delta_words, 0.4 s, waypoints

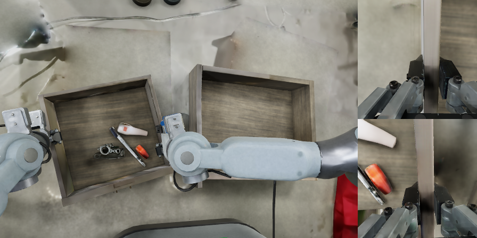R 127 793 6, -2 100 6, 97 0 26, 14. L -220 793 37, -5 98 19, 97 0 26, 14. Camera 871, 21 97 12, 98 -21 0

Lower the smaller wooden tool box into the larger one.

R left 1 up 130 tipaway 0 close 14 L left 1 up 130 away 1 tipaway 0 close 14
